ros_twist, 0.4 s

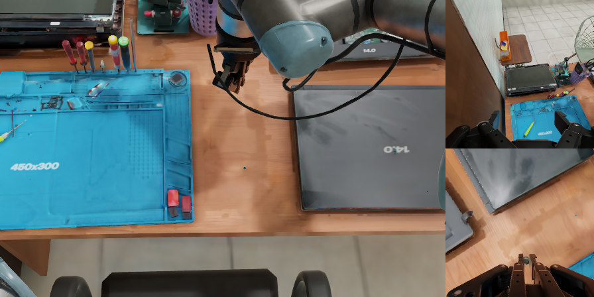R 480 -45 57, 0 0 -100, -86 50 0, 13. L 378 413 459, 55 -4 -83, -12 -99 -3, 88. Camera -11 22 835, 42 -5 -90, -3 -100 4

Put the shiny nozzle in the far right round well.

right_twist: {linear: {x: 0.046, y: 0.111, z: -0.062}, angular: {x: 0.00, y: 0.00, z: 0.00}}
right_gripper: {position: 0.000}
left_twist: {linear: {x: 0.000, y: 0.000, z: 0.000}, angular: {x: 0.00, y: 0.00, z: 0.00}}
left_gripper: {position: 0.088}
